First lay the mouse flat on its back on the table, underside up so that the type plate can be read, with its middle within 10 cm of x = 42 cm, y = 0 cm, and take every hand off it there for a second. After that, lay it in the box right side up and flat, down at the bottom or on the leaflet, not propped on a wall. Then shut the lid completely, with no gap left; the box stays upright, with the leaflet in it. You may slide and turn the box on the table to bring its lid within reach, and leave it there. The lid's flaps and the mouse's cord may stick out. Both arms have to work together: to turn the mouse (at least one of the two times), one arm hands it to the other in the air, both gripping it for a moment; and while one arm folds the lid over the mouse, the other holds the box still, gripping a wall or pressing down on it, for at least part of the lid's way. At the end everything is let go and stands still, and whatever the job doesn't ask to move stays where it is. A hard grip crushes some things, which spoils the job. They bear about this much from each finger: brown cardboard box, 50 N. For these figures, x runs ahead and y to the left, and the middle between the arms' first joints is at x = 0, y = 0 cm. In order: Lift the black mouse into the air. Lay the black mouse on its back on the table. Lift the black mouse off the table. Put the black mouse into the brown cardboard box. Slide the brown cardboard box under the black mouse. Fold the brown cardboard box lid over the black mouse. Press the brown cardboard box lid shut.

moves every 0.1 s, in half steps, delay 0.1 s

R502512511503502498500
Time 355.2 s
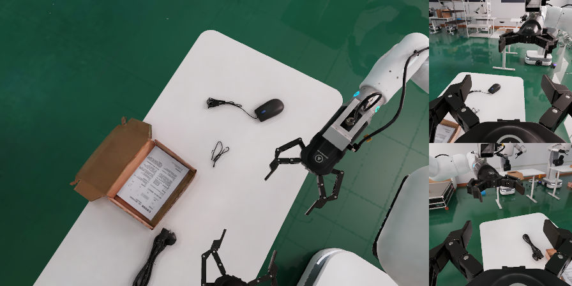C573 R531682272433512426426504567104e644675325 L517681259538508592592498462103e519678134

R502524522506502494500
R505540539511504488500
R507548550515506486500e512464516
R506542548514508489500e514464515
R505542553514508489500
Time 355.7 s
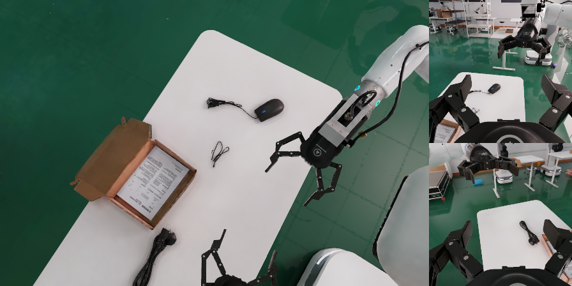C573 R532691281432524430429504570104e644670327 L517681259538508592592498462103e519678134

R506550555516506488500
R506552555515506486500
R506548555516506488500e505468511
R508548554516508488500e507466512
R505544561516508488500
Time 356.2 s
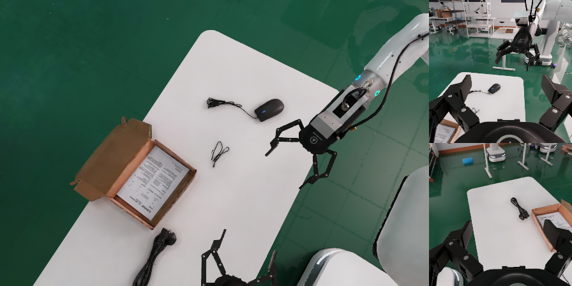C573 R534705293433541438433503575104e645665330 L517681259538508592592498462103e519678134

R506548560515508486500
R506550555515508486500
R507548552516506488500
R506548555516506488500
R503548554515508486500
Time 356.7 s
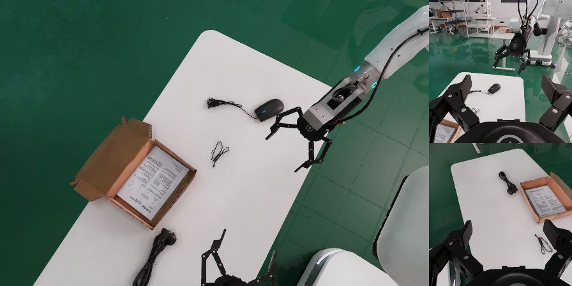C573 R536718307436557449438500579104e644660331 L517681259538508592592498462103e519678134

R505548553513508487500e494478509
R504548552514506489500e493480507
R504544559516508488500
R503542557516508488500
R504548552516506488500
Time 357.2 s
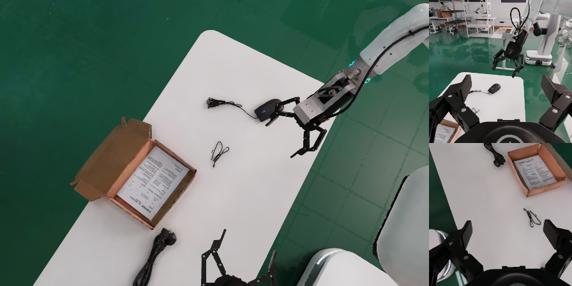C573 R538732321441570461444498583104e642658333 L517681259538508592592498462103e519678134

R504548552516504488500
R503548550513504487500
R501548551513506487500
R500548549516506488500
R502548548516506488500
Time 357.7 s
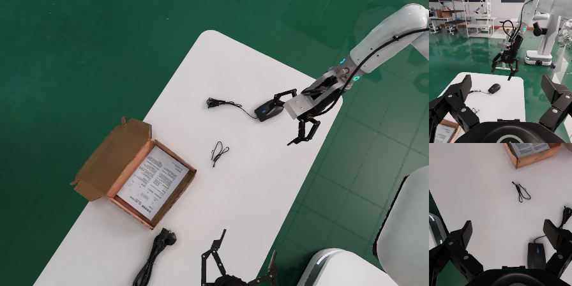C573 R540745334448582475448493585104e637658333 L517681259538508592592498462103e519678134

R505548549513506487500
R505548549513506487500
R502548548516506488500
R501548547516504488500
R502550548513504487500
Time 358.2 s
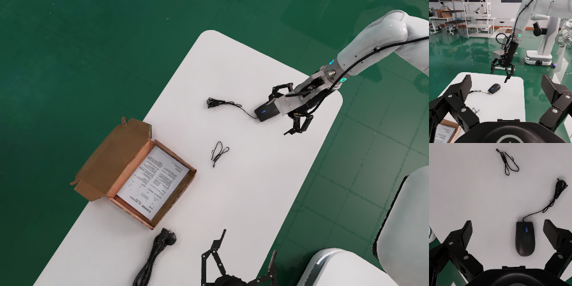C573 R543758348458590489451488586104e631659334 L517681259538508592592498462103e519678134

R502548548513506487500
R497528525507504493500
R495524519507502496500
R502528529509504492500
R504530528509502492500
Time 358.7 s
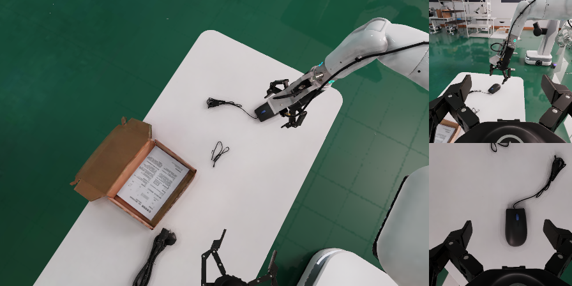C573 R545768357466594499454485587104e625660333 L517681259538508592592498462103e519678134

R495522519506502494500
R497518518504502495500
R497514511505500497500
R497510511
R501512509503500498500
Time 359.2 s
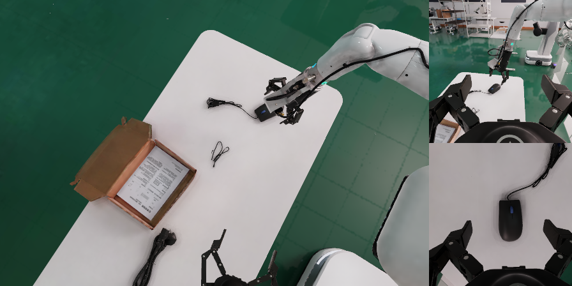C573 R544772361469595503454482587104e620662332 L517681259538508592592498462103e519678134

R504512510502502496500
R500512507502502496500
R499512510
R499508506503500498500
R499502503
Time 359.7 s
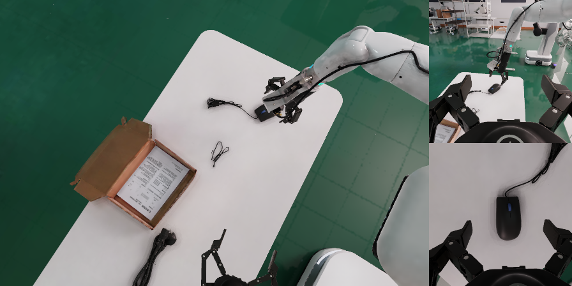C573 R545774364472596506455482588104e618662332 L517681259538508592592498462103e519678134

hold
hold
hold
R499506503500502500490
R500512504500502500490
R500516504500502500493
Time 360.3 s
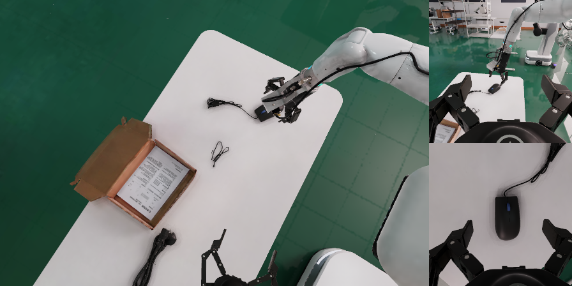C573 R544775364472596506456481588096e617663331 L517681259538508592592498462103e519678134

R502518503
R501516502498502501500
R498516501
R498512501501502502500
R498512501501502502488
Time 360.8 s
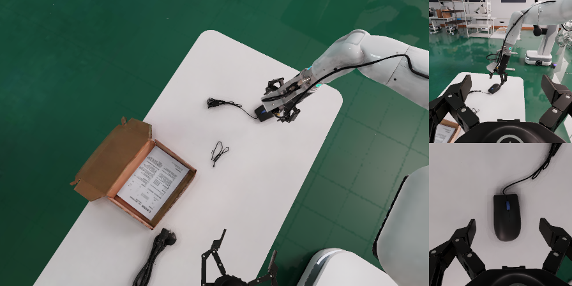C573 R544779365471596507457481588095e617665331 L517681259538508592592498462103e519678134

R501516502500502500488
R503518505500504500491
R498516501
R501516502
R501516502
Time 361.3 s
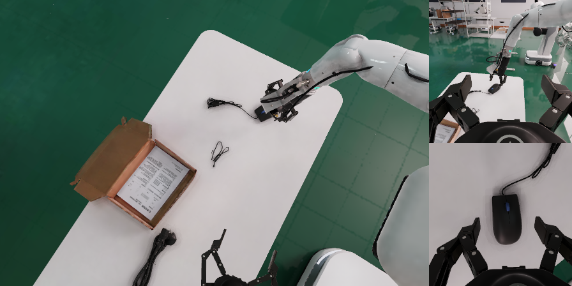C573 R545782367471595508459480589083e616666330 L517681259538508592592498462103e519678134

R497514502498502501500
R496514500
R496516500499504503500
R497514499
R502514499
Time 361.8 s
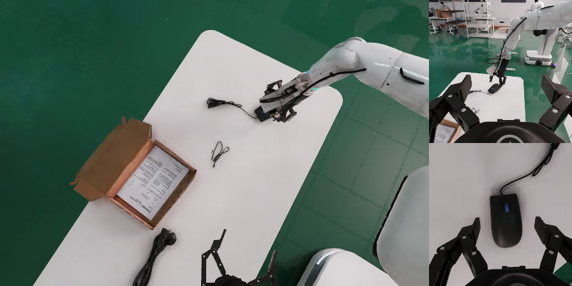C573 R545786367470595508461480590083e615668329 L517681259538508592592498462103e519678134

R497514499
R493516500
R493512497
R493512497
R492514498
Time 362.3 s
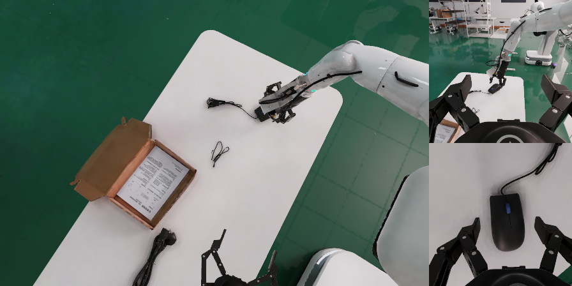C573 R544789368470595508460480590083e613670328 L517681259538508592592498462103e519678134

R493516497
R492510495
R493510497
R493512500
R493514500
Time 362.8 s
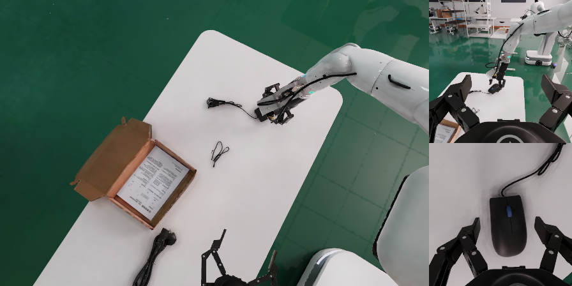C573 R544792368471595508460480590083e609671326 L517681259538508592592498462103e519678134

R492508498
R492508498
R490510499
R492512498
R491512496
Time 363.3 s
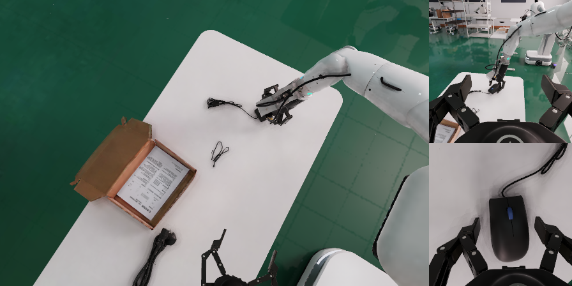C573 R543795368471595508460480590083e606672324 L517681259538508592592498462103e519678134

R493506497
R500500500
R500500500
hold
hold
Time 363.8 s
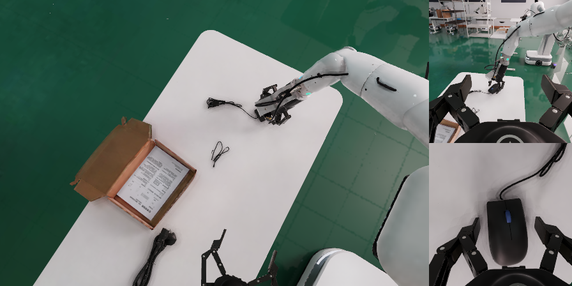C573 R542795369470595508461480590084e604672324 L517681259538508592592498462103e519678134

R499494498
R501490497
R503492501500500500460
R508498505502500499460
R508502502502500499460
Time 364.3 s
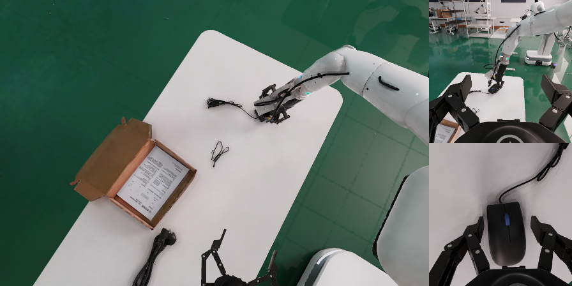C573 R541794368470595508461480590057e605671324 L517681259538508592592498462103e519678134

R506502501500500500460
R508502505500500500460
R505502504500502500460
hold
hold
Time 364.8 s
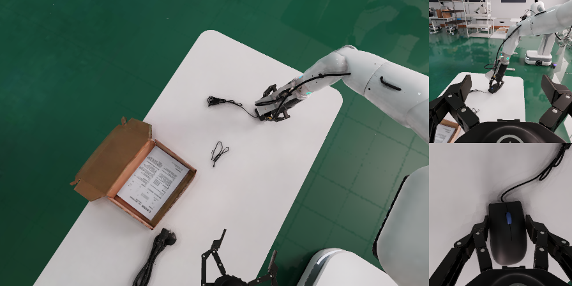C573 R541794369469595508461480590057e606671325 L517681259538508592592498462103e519678134

hold
hold
R502490499 L500504500500500496500
R501478497 L501508502497500492500
R499458491496502500490 L504518502495498484500
R495444484489504502490 L504524502495498480500
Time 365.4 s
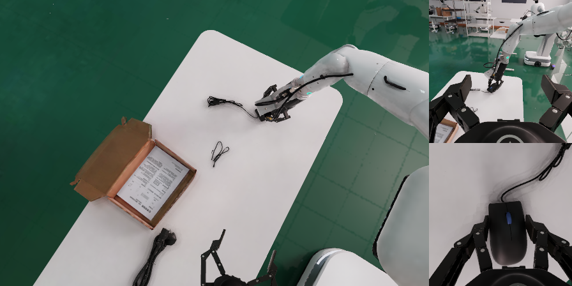C573 R542790366470595507462482591057e608670326 L517682259538508592592493463103e519678134

R489438474483506503490 L504530502493498474500
R478436462478510507490 L505530504492498472500e502502499
R479452470484506505490 L505522504495498480500e500496496
R482458464483508506490 L498524501496498482500
R482458448477510505490 L497526502493498478500
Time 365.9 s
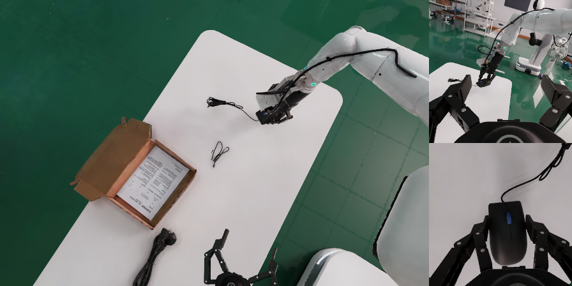C573 R540779357468594493468496595057e608664329 L518688259537505593590472465103e520680134

R482460452479508504490 L504524502493498478500
R480460453480508505490 L507520503495498480500
R476454442476510508490 L502526503495498477500
R483460447478508507490 L502526503495498480500
R488460451479510504490 L505524504493498478494e499500503
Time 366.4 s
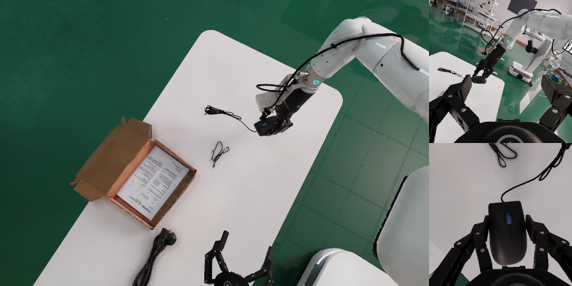C573 R537770343463590477475514596057e606661329 L518695260536503593583454469103e521682135

R484456444475510506490 L505526504494498475494e498500504
R483458447478508507490 L499526503493498478500
R484460448477510505490 L498520504495498480500
R483458442475510506490 L503522505495498477500
R487464452479508504490 L505522504495498480500
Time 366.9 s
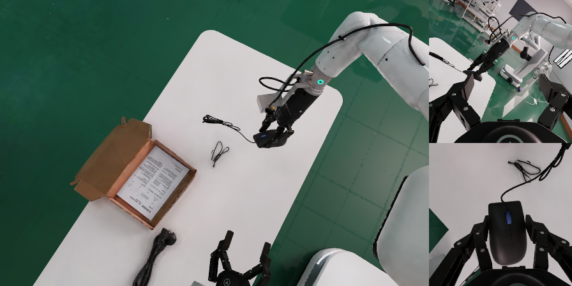C573 R535760329458583463484534593057e608661330 L518701261535501594573436474098e521683136

R486462450478508507490 L505524504493500478500
R482456445475510506490e518506503 L502526503494498475500
R485464453480508505490 L503520505495498480500
R490468457479508504490 L505522504495498477500
R486460447473510505490 L502530503494498475500
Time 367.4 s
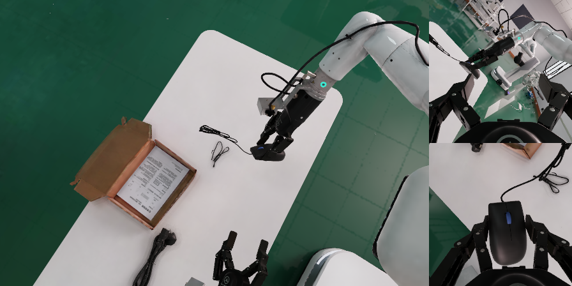C573 R531752317451572451488550586057e611663330 L518707261533500594559422479098e522686139

R485466457479508504490 L507524503495500480500
R483464457477508505490 L506520506496498479500
R478456450471512506490 L503526505493498474500
R484468463479508504490 L507524503495500480500e496502509
R486470462479508504490 L505522504495498480500
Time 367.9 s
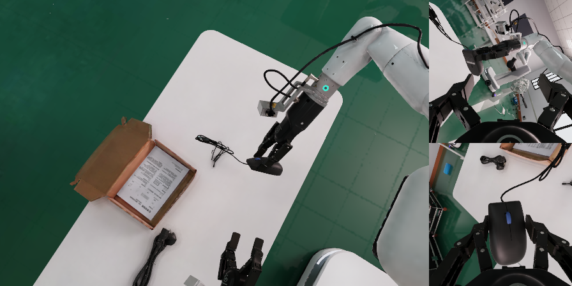C573 R527742306444559441493567574057e613667329 L520714262532498595542411484098e523689142

R477458455470512505490 L500526507492496472500
R473454449466512507490e509524492 L501532506493498474500
R475460448465512505490 L508530505494498475500
R473458449466512507490 L504516507496498482500
R475460448466514507490 L504510502498500489500
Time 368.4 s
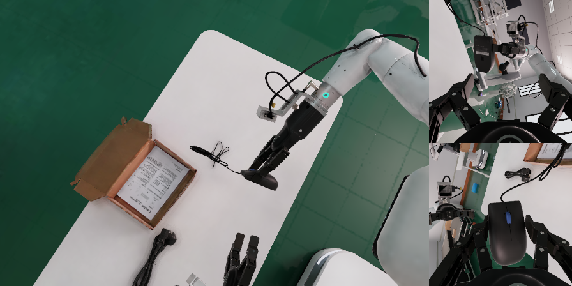C573 R520731294435538435497585553057e617673327 L519720263529497596523403490098e523691146

R480462449468512506490 L503508501
R490474454472510504490e543536483
R491480463478508502490 L502498503
R492482472482508502490
R493482478488506503490
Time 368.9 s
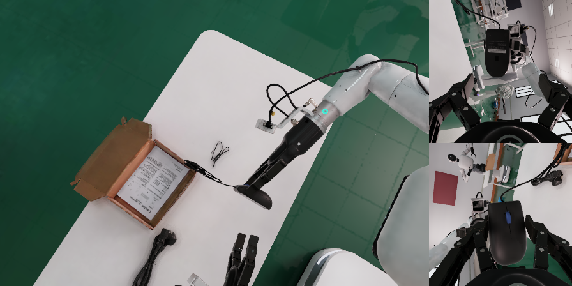C573 R516723284428521434497595532057e625682323 L520721263529497596521403491098e524692147

R496484482489504502490
R496488486491504501490
R495486489492504503490
R497490492494502501490
R496490493494502501490 Le492492495
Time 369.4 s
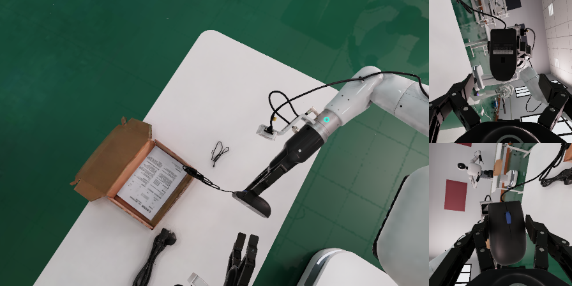C573 R515721280426515435497597526057e630685320 L520721263529497596521403491098e523692147

R492484491494502501490 Le492492495
R493484488492502503490 L493500497
R495488492 L494498499
R497492495e508498502
R497492499e508494505
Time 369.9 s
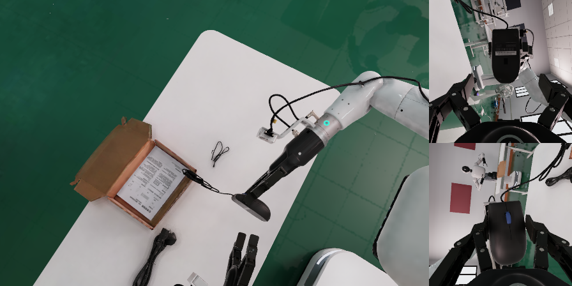C573 R514720278425512435497598522057e631686319 L520721263529497596521403491098e523691147

R498494504
R496492505
R497492502
R497494499
R498496501
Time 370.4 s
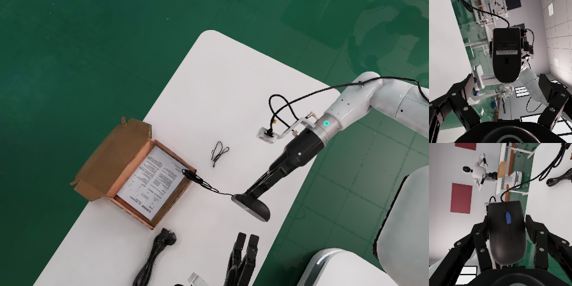C573 R514719278425512435497598522057e631686320 L520721263529497596521403491098e523691146

hold
hold
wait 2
L512500519499500498493
L524498539499500498493
L529498543499500498493
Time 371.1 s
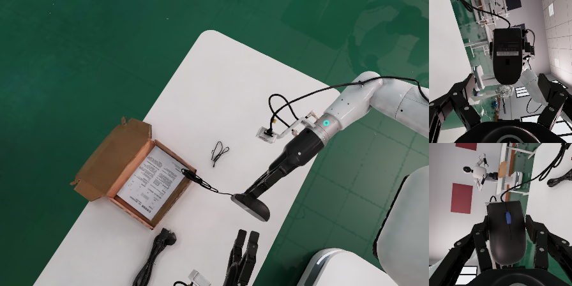C573 R514719278425512435496598522057e631686320 L522720267529497596521403491092e523691146

L523500537
L517500532
L516500525
L515500521
L512502516
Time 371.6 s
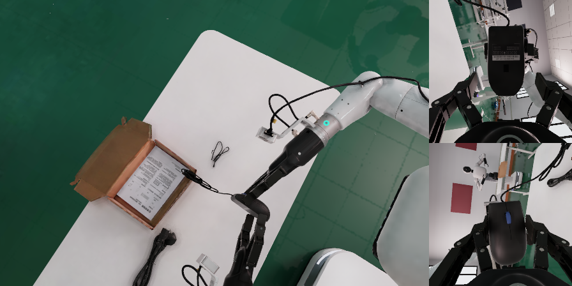C573 R514719278425512435496598522057e631686320 L525719275529498596521403491089e525692145

L511502514
L509502515
L509500515
L511500517
L509500515
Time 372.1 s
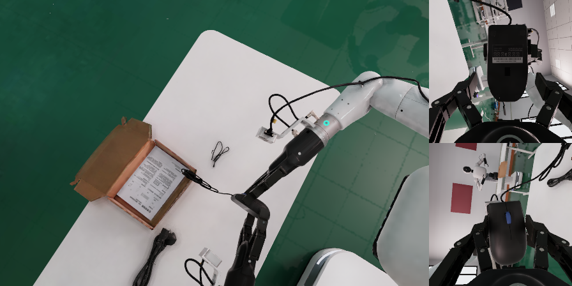C573 R514719278425512435496598522057e631686320 L527720278529498596521403492089e525693146

L508500509501500497460
L505498504502500499460
L504500502500500500460
L504500502499500498460
L503500501499500498460
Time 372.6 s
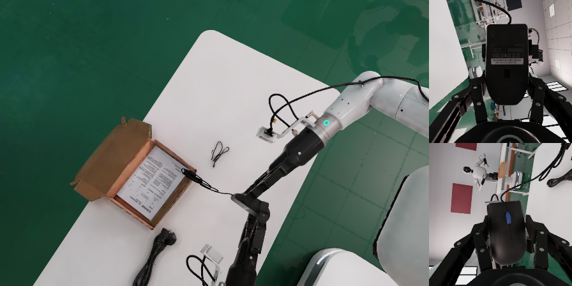C573 R514719279425512435496598522057e631686320 L527719280528498596521403492059e525693147

L502500499502502499460
hold
hold
hold
hold
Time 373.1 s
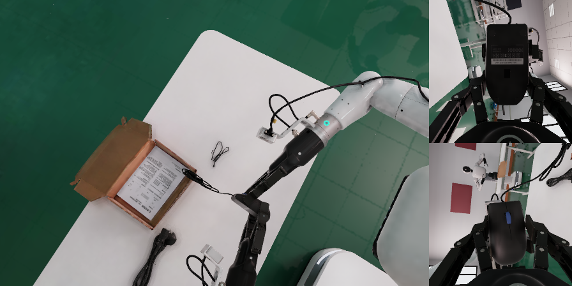C573 R514719278425512435497598522057e631686320 L527720279529497596520402491059e525694147

hold
R500500500500502500531
R499500498500500500531
R502502499500500500527
R500504500502500499510
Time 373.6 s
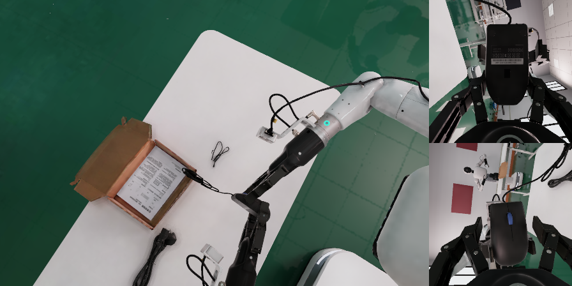C573 R514718279424511436496598522086e631686320 L528719279529497596520402491059e525694148

hold
hold
hold
hold
R510500508 L500500496
R518498514 L497502492
